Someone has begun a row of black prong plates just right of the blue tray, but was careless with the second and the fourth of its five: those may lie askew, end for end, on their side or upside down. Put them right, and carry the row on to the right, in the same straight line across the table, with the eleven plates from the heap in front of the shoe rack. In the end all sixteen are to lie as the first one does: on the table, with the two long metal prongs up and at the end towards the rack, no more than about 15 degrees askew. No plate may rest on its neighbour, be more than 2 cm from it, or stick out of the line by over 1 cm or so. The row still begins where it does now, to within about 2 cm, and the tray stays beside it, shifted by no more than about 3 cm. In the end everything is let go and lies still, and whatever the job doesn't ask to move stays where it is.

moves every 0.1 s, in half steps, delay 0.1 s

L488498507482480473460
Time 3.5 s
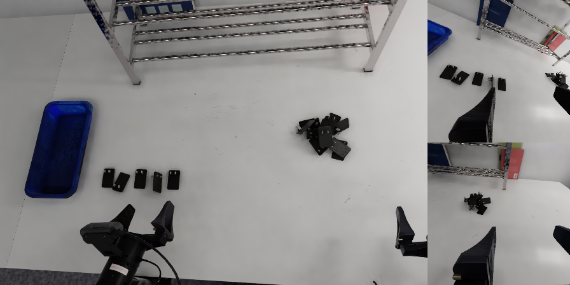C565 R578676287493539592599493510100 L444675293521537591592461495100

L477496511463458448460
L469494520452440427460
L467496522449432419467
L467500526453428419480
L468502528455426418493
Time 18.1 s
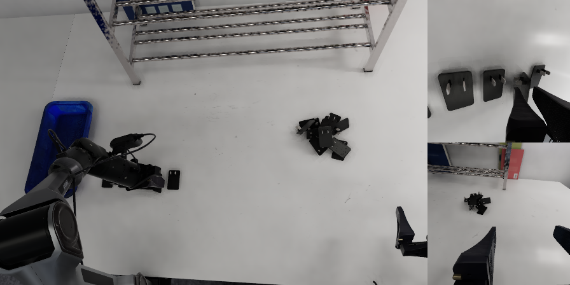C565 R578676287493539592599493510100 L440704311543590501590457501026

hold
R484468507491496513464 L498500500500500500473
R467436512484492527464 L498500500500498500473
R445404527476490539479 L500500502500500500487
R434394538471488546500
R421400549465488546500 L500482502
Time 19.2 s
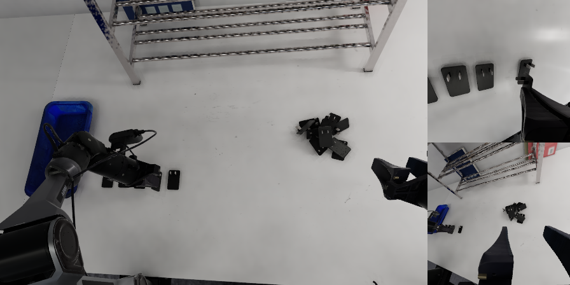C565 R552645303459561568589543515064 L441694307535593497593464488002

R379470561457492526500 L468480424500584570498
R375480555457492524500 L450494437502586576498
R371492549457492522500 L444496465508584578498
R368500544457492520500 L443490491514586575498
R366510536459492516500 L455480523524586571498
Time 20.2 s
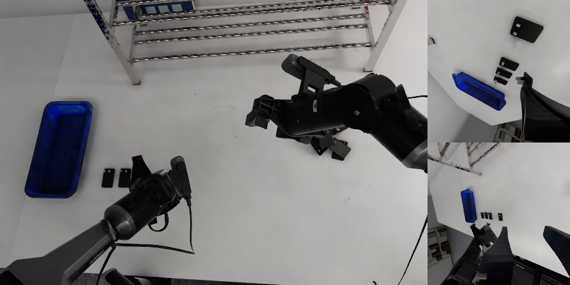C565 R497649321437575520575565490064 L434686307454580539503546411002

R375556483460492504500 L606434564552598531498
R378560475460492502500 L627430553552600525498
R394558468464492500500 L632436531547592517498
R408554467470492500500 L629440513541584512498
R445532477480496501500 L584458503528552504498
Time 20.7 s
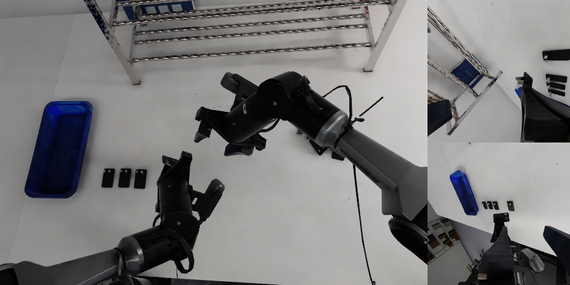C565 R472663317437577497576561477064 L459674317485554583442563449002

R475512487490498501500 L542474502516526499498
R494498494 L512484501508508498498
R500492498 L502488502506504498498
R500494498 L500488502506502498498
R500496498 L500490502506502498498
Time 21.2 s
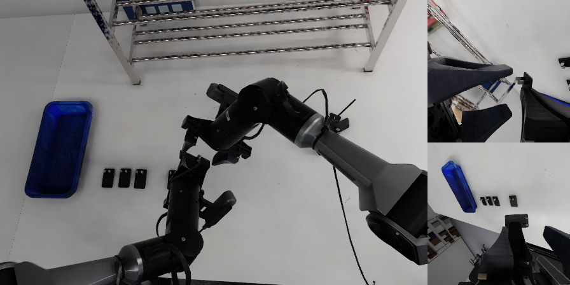C565 R469665315437577493576560476064 L465672317494549587436565459002

R500496498 L502492502
L500494502
L498496500
hold
hold
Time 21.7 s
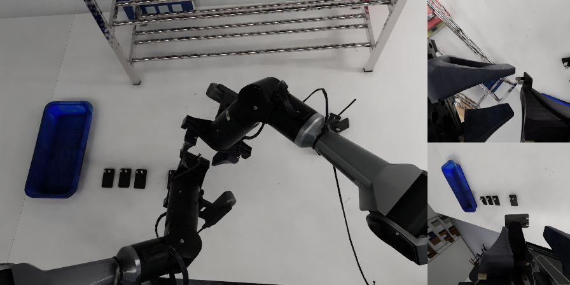C565 R469665315437577493576560476064 L465671317496548588436566461002

hold
hold
R490504505502498506507
R480506509503498510507
R475516511505498510500
R473528512504500506500
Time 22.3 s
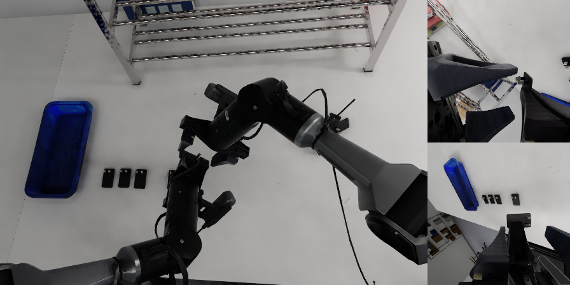C565 R467665315434575492574563476071 L465671317495548588436566461002

R473532510
R474534505
R476528503
R480520507
R488510507
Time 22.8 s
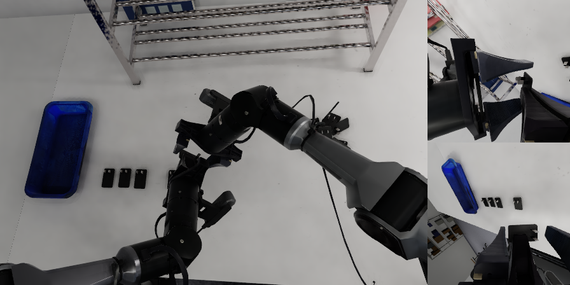C565 R463671317434575493574563476071 L465671317495548588436566461002

R492504506
R494500504
R494500504
R496500504
R496500504
R496500502
hold
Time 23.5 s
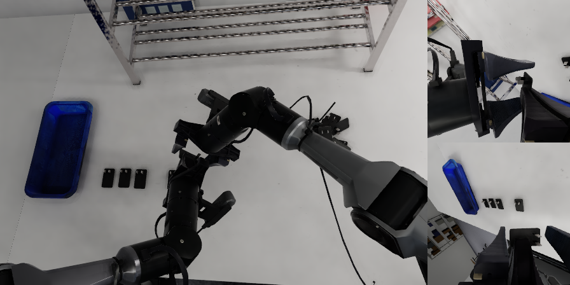C565 R462672317433574494573564477071 L465671317495548588436566461002

hold
hold
hold
hold
R500500500500502500473
R500500500500502500473
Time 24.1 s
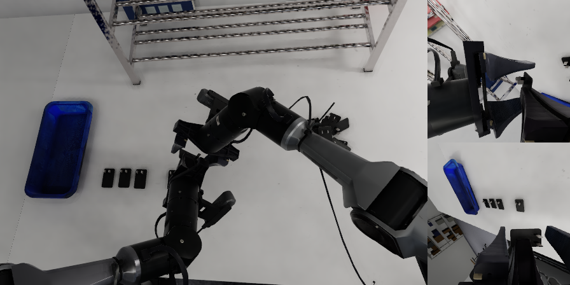C565 R462672317433574494573564477058 L465671317495548588436566461002

R500500500500500500486
R502500500500500500495
R502500500500500500495
R502500500500500500495
R502500500500500500505
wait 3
L502500500498500498518
L502500502498500498518
L502500502500500500512
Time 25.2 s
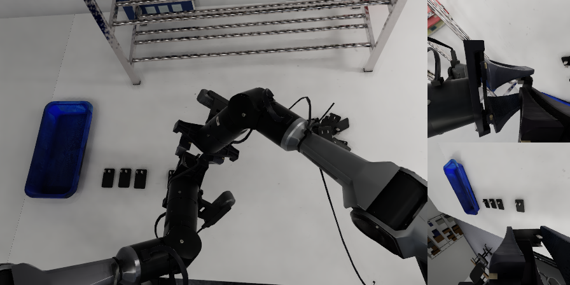C565 R462672317433574494573564477049 L465671317495548588436566461018

hold
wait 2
L503488486
L506478470
L470484462490484505500
L432496460478466509500
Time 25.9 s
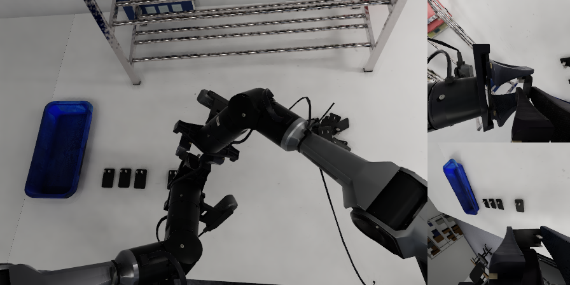C565 R462672317433574494573564477049 L465669313495548587437566460018

L388522462459446514500
L364544464443432515500
L361554458430426506500
L373558447424426494500
R510488499 L402554439424430474500
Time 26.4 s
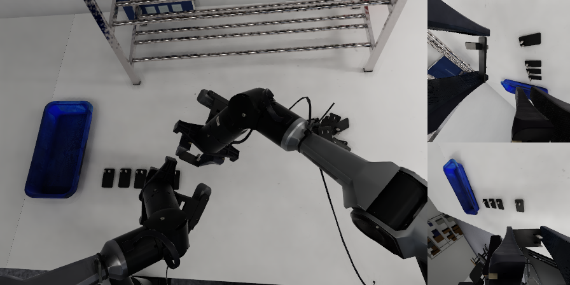C565 R462672317433574494573564477049 L442675307461571559459544420018

R520474501 L428550436427434458500
R510480503520480499500 L461534454442440437500
R499494510542462500500 L484522473456444424500
R471522514562442498500 L491496515485450413500
R449542515574434498500 L489476545509452409500
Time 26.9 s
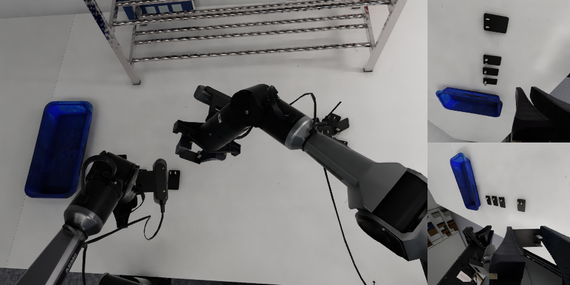C565 R462668318432573495573568501049 L427682297484599503519506402018

R432556510580428497500 L464450574537456420500
R428564506582426495500 L441432591554460433500
R428562504582426495500 L427428584560468457500
R428558504582428495500 L422430573557472473500
R430558500584428495500 L450456545535484486500
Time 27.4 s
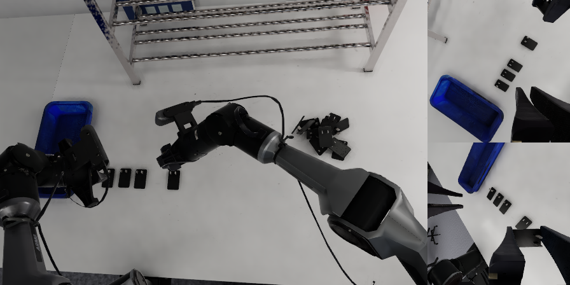C565 R448680316434575500554548570049 L416669312521591535551520416018

R430556496584428495500 L477480525518492491500
R431556490584428493500 L495496514508498496500
R431556486584428493500 L501500510
R454538493558452495500 L500500508
R476520499532476498500 L500502508
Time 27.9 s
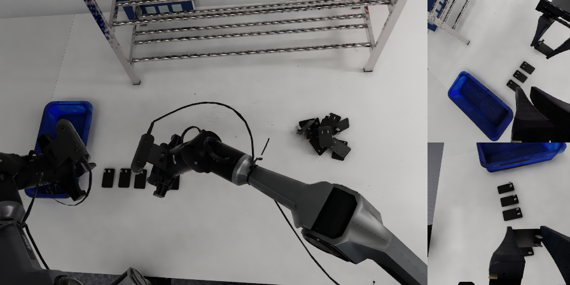C565 R435692312434575506508500600049 L413666314522588542554525420018

R492506504512494499500 L500502506
R499500512
R499502510
R499502510
R498502508
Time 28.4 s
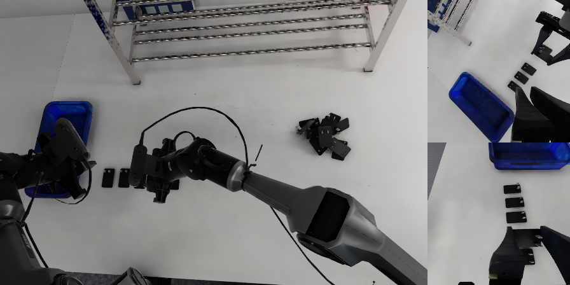C565 R434692311434575507505495600049 L413666315523587543555525420018

R500504506
R500504504
hold
hold
hold
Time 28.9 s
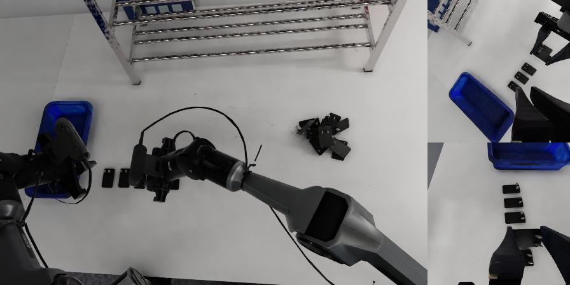C565 R434693312434575508505494600049 L413666315523587543555525420018

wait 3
R496518500
R492536500
R492544500
R494542500
R496532498
R500528496
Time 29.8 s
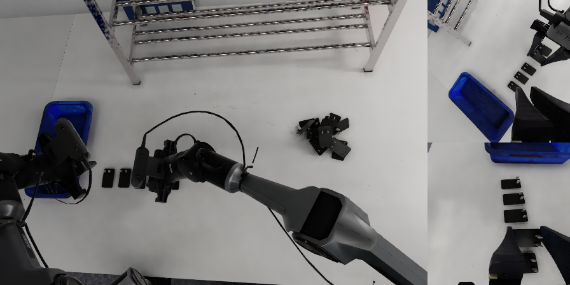C565 R433699313434575509506493600049 L413666315523587543555525420018

R500520494
R502514494
R502510494
R502508494
R502506494
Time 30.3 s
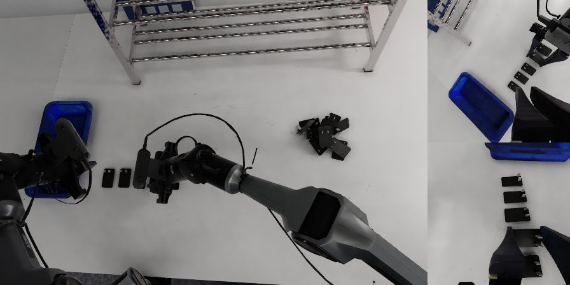C565 R433701313434575509506493600049 L413666315523587543555525420018

R502506494
R502504496
hold
hold
hold
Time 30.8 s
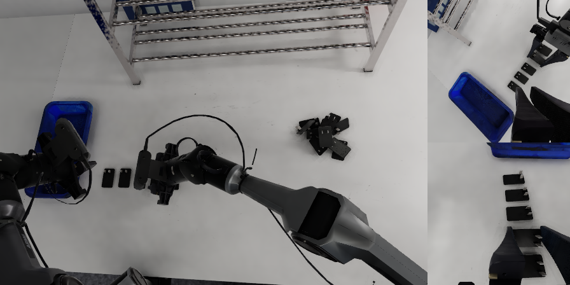C565 R433702312434575508506494600049 L413666315523587543555525420018

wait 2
R498496500502500498500
R498492498
R500494498
R502500500502500496500
R500500498
R500500498
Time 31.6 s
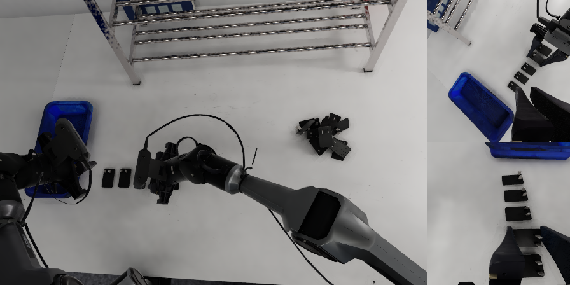C565 R433702313435575509506494600049 L413666315523587543555525420018

hold
R500502496
R500502496
R500504496
R500504496
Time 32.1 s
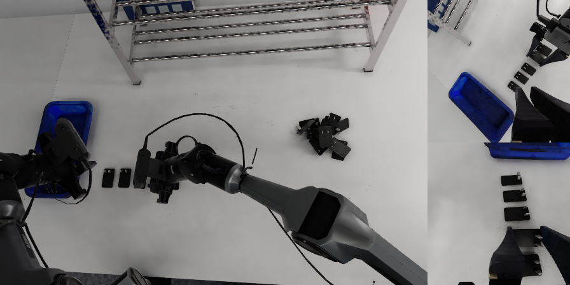C565 R433701313435576509506493600049 L413666315523587543555525420018

R500504498
hold
hold
hold
hold
R500500498502500502515
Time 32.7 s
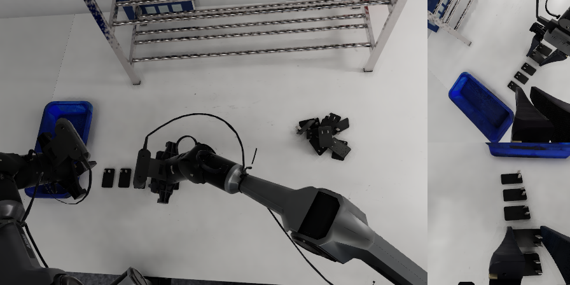C565 R434702313436576509506493600049 L413666315523587543555525420018

R500498498500500502515
R500500498500500500508
R498494500
R498494500
R498494500
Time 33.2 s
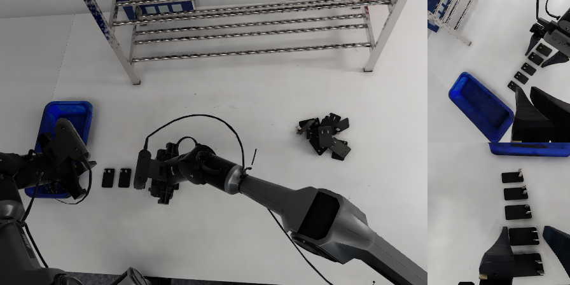C565 R434702313436576509506493600063 L413666315523587543555525420018

R498486500
R498476500
R500462500
R500452500
R502436500
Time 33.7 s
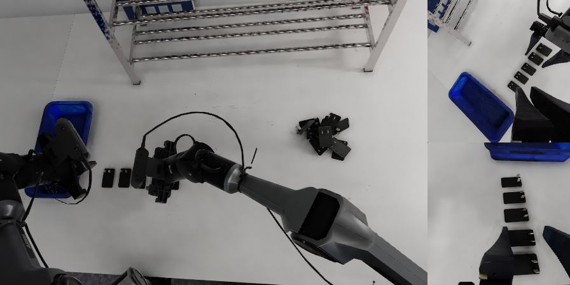C565 R433698313436576509506493600063 L413666315523587543555525420018

R504424500
R504446500
R504472500
R504494500
hold
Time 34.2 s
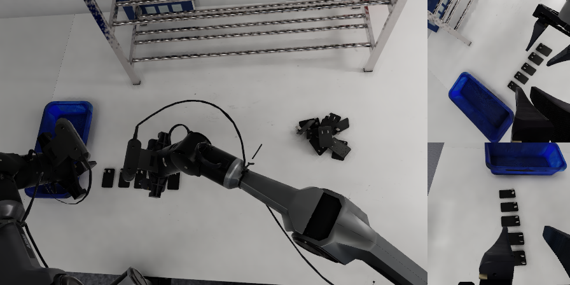C565 R433688314435576509506493600063 L413666315523587543555525420018

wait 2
R534488526496514498500
R567472550492528498500
R600458570488542499500
R621450589488552501500
R637454584488554501500
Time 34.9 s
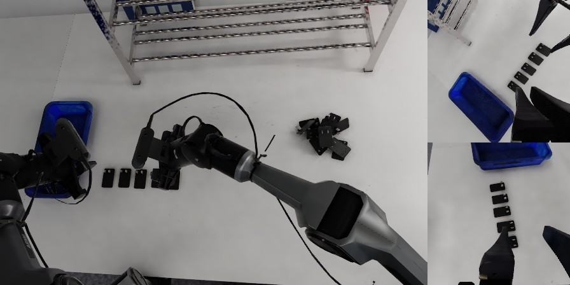C565 R446682321440578516524499597063 L413666315523587543555525420018

R642460572488554501500
R647466556488552501500
R651470544488552503500
R654476529488552503500
R655482521490552505500
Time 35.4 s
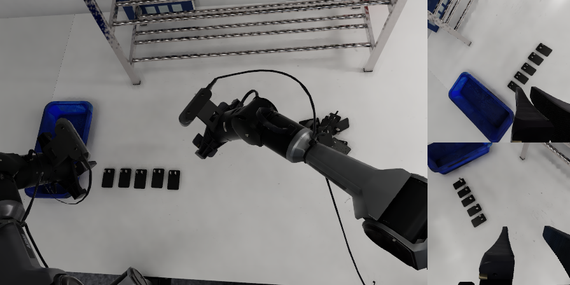C565 R477674332449581529558507581063 L413666315523587543555525420018

R657488507490552505500
R656492499492550504500
R655500485492550504500
R655506477492550506500
R650514463492548506500
